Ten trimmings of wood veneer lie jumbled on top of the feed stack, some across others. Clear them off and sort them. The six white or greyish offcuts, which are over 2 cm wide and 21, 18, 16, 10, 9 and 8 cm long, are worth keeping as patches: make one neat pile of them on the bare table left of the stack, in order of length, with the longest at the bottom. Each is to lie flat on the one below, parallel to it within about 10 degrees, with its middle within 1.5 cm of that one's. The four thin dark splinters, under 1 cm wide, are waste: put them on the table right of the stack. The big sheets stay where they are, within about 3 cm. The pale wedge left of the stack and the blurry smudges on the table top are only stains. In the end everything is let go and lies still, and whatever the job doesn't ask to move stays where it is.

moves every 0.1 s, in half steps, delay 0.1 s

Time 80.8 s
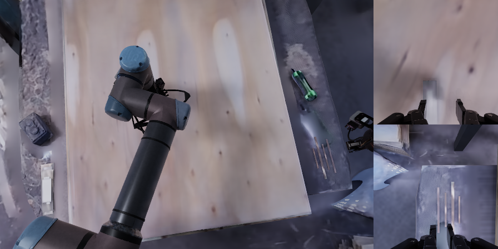C575 R644749298500600499401500487018 L469757345500600501415500447046

L514540512
L507530507
L501522504
L500516502
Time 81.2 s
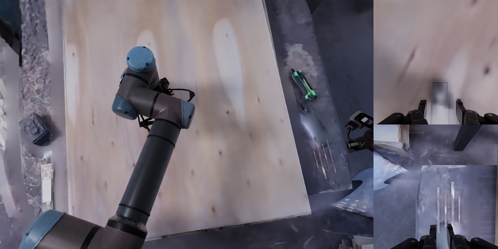C575 R644749298500600499401500487018 L472761347500600501416500446046

L498512500
L498508500
L498506500
hold
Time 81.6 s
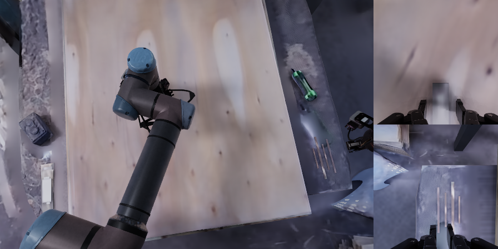C575 R644749298500600499401500487018 L472763347500600501416500446046

hold
hold
hold
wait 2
L500498500500500500477
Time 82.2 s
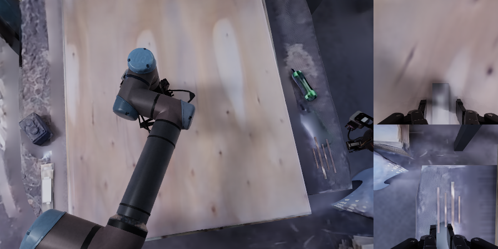C575 R644749298500600499401500487018 L472763347500600500416500446046

L500498500500500500477
L500498500500500500477
hold
L500498500500500500485
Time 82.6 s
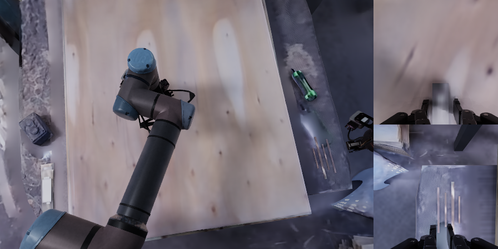C575 R644749298500600499401500487018 L472763347500600501416500446031

hold
L502490500
L502484500
L498466498
L495450495
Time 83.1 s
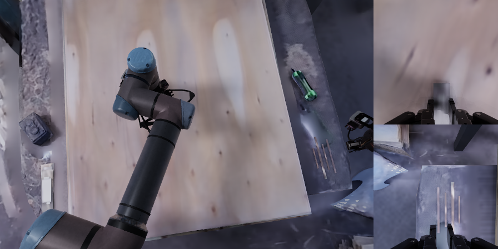C575 R644749298500600499401500487018 L472762347500600500416500446023

L482442485
L469438477
L464450472
L462464470
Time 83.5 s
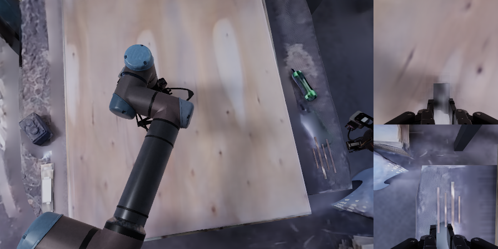C575 R644749298500600499401500487018 L470757346500600500416500446023

L473478478
L482486485
L491490493
L495494495
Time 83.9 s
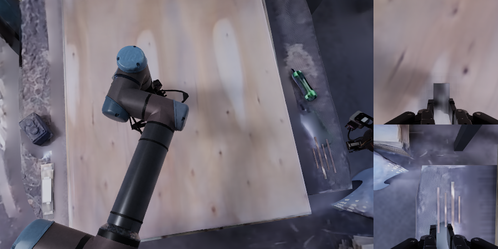C575 R644749298500600499401500487018 L467754343500600500416500446023

L498494498
L498496500
hold
hold
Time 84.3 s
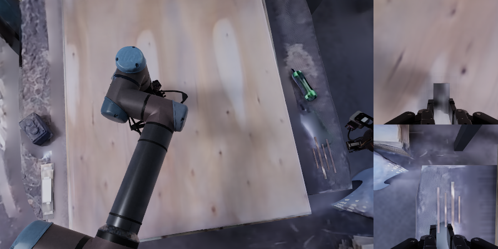C575 R644749298500600499401500487018 L466753342500600500416500446023

hold
hold
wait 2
L473500478500504500476
L446500455500506500476
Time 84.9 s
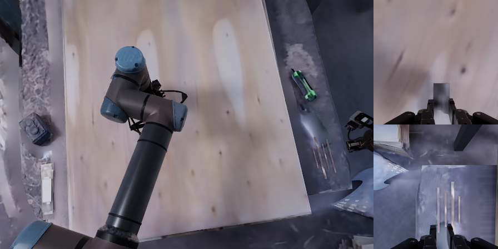C575 R644749298500600499401500487018 L466753342500600501416500446023

L405500423500510500476
L373500395500514500490
L349500375498520500490
L335502363498522500490
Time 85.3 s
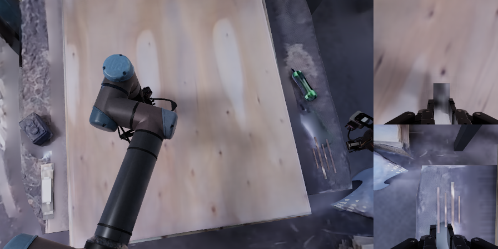C575 R644749298500600499401500487018 L458753337500600501414500448023

L328502358498526500490
L324502355500528500490
L322502353500530500490
L322502353500532500490
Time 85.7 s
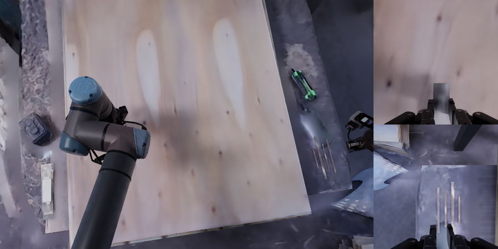C575 R644749298500600499401500487018 L436753318500600500409500458023

L322502353500532500490
L322502353500532500490
L322502353500530500490
L322502353500530500490
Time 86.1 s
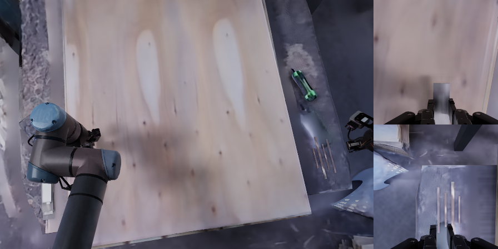C575 R644749298500600499401500487018 L414753301500600500404500471023

L323502351500526500490
L323502351500524500490
L326518354500520500490
L328534358500514500490
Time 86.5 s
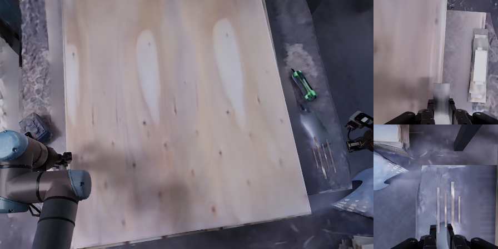C575 R644749298500600499401500487018 L393753284500600500402500482023

L357580381500510500490
L385620403
L425638436
L455644461
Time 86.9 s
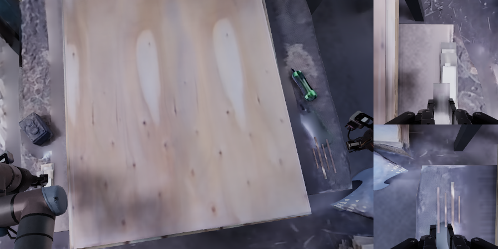C575 R644749298500600499401500487018 L375760269500600501401500487023

L475624478
L488602488
L495578493
L499560496
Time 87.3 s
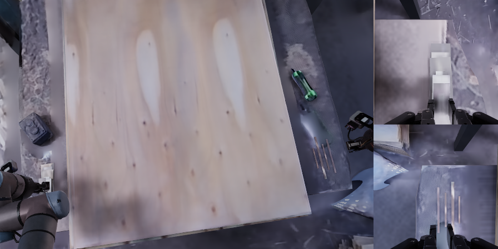C575 R644749298500600499401500487018 L371775266500600501401500487023

L499544496
L500532498
L500522498
L500514498
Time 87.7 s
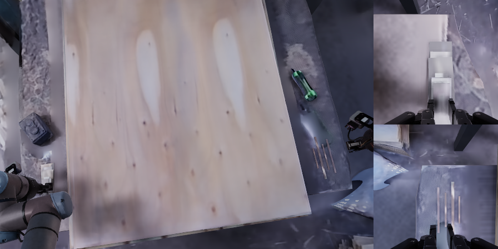C575 R644749298500600499401500487018 L371781266500600501401500487023

L500510498
L500506498
L500506498
hold
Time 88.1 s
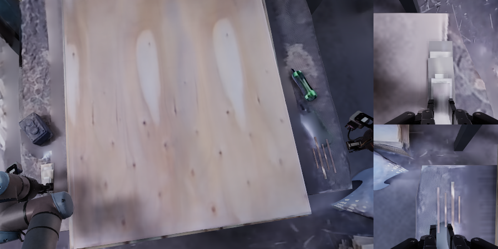C575 R644749298500600499401500487018 L371782265500600501401500487023

hold
hold
hold
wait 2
L500498500500500500514
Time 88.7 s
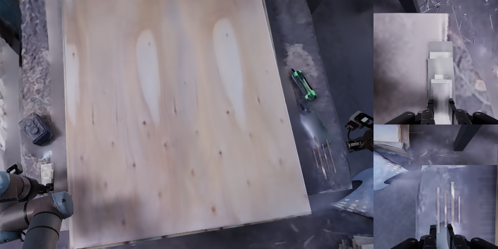C575 R644749298500600499401500487018 L371783265500600500401500487023

L500498500500500500514
L500464500500500500514
L500428500500500500514
L500372502500500500514
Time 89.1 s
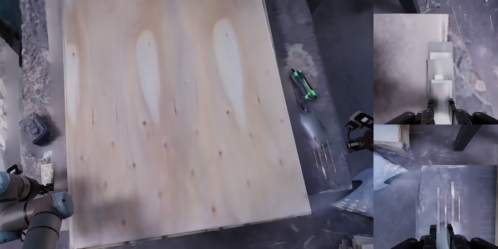C575 R644749298500600499401500487018 L371782265500600500401500487030

L500328502
L500320502
L500326500
L500358498
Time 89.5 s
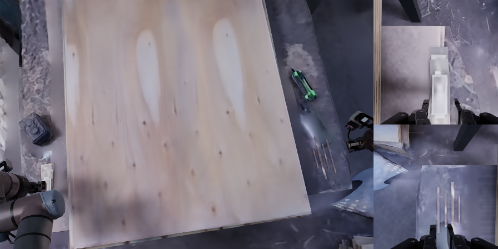C575 R644749298500600499401500487018 L370765265500600500401500487037

L500388498
L500426498
L500454500
L500474500
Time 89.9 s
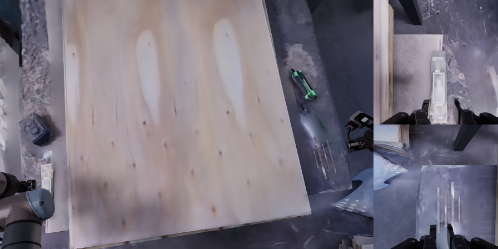C575 R644749298500600499401500487018 L371751265500600500401500487037

L500486500
L500492500
L500494500
hold
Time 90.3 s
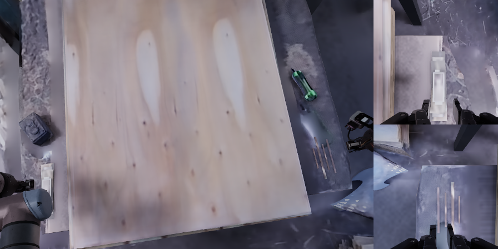C575 R644749298500600499401500487018 L371748265500600500401500487037

hold
hold
hold
hold
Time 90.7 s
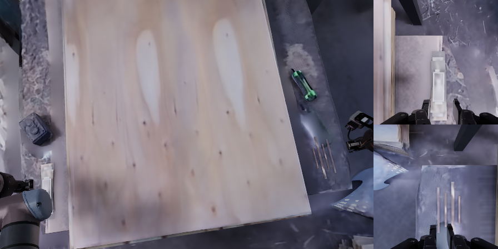C575 R644749298500600499401500487018 L371748265500600500401500487037

hold
hold
hold
hold
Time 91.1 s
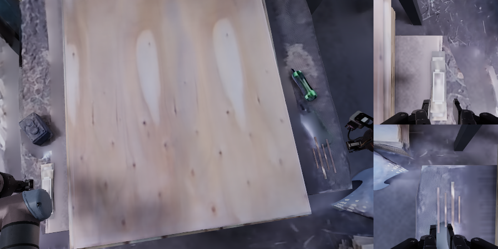C575 R644749298500600499401500487018 L371748265500600500401500487037

hold
hold
hold
hold
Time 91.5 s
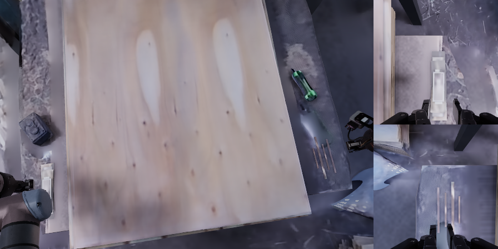C575 R644749298500600499401500487018 L371748265500600500401500487037

hold
hold
hold
hold
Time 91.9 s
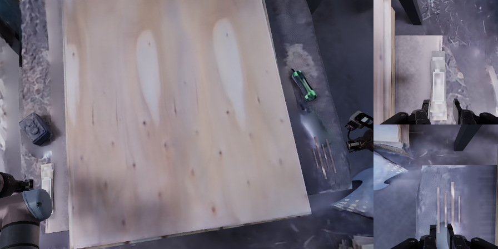C575 R644749298500600499401500487018 L371748265500600500401500487037

done
